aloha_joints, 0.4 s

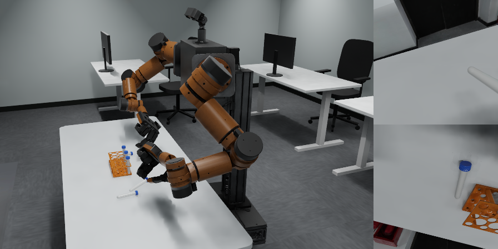R joints 140 -66 -6 79 -138 -24 -34, 364 -73 73, 52 3 -86, -36 -90 -24, 42, tips -96 -76 147, -98 -118 152, -75 -136 149, -37 -90 43, -19 -109 35. L joints -44 -72 -128 110 -121 -83 -30, 404 404 118, 58 17 -79, 52 -83 21, 19, tips -95 80 143, -92 109 144, -58 111 138, -37 91 42, -19 109 35. Torso joints 583. Base. Head 0 60. Camera 547 1801 886, -22 -91 -34, -97 23 0
[-0.770, -1.258, -2.227, 1.928, -2.116, -1.445, -0.526, 0.13, -0.095, 0.080, 0.143, -0.092, 0.109, 0.144, -0.058, 0.111, 0.138, -0.037, 0.091, 0.042, -0.019, 0.109, 0.035, 2.450, -1.153, -0.104, 1.385, -2.403, -0.411, -0.601, 0.28, -0.096, -0.076, 0.147, -0.098, -0.118, 0.152, -0.075, -0.136, 0.149, -0.037, -0.090, 0.043, -0.019, -0.109, 0.035, 0.583, 0.000, 0.000, 0.000, 0.000, 1.046]

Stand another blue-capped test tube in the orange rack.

[-0.770, -1.258, -2.227, 1.928, -2.116, -1.445, -0.526, 0.12, -0.096, 0.080, 0.143, -0.092, 0.109, 0.144, -0.058, 0.111, 0.138, -0.037, 0.091, 0.042, -0.019, 0.109, 0.035, 2.586, -1.070, -0.262, 1.501, -2.551, -0.252, -0.731, 0.28, -0.096, -0.077, 0.146, -0.098, -0.118, 0.152, -0.075, -0.137, 0.149, -0.037, -0.090, 0.043, -0.019, -0.109, 0.034, 0.583, 0.000, 0.000, 0.000, 0.000, 1.044]
